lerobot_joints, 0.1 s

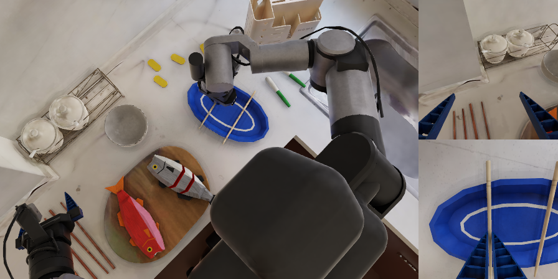R joints -52 -58 52 -98 -67 85 35, 368 -223 219, 1 -1 -100, -97 -24 0, 5. L joints -7 19 29 -125 -135 -80 -67, 443 322 354, 80 -20 -57, -27 -96 -4, 101. Camera 141 30 1240, 15 -15 -98, -70 -71 0
{"right_j1.pos": -52.4, "right_j2.pos": -58.4, "right_j3.pos": 52.3, "right_j4.pos": -98.1, "right_j5.pos": -67.5, "right_j6.pos": 85.0, "right_j7.pos": 35.3, "right_grip.pos": 5, "left_j1.pos": -7.0, "left_j2.pos": 19.1, "left_j3.pos": 28.7, "left_j4.pos": -125.3, "left_j5.pos": -134.8, "left_j6.pos": -80.1, "left_j7.pos": -67.1, "left_grip.pos": 100}

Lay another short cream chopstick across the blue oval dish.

{"right_j1.pos": -52.2, "right_j2.pos": -58.2, "right_j3.pos": 52.2, "right_j4.pos": -97.4, "right_j5.pos": -68.0, "right_j6.pos": 84.7, "right_j7.pos": 34.6, "right_grip.pos": 17, "left_j1.pos": -7.0, "left_j2.pos": 19.1, "left_j3.pos": 28.7, "left_j4.pos": -125.3, "left_j5.pos": -134.8, "left_j6.pos": -80.1, "left_j7.pos": -67.1, "left_grip.pos": 100}
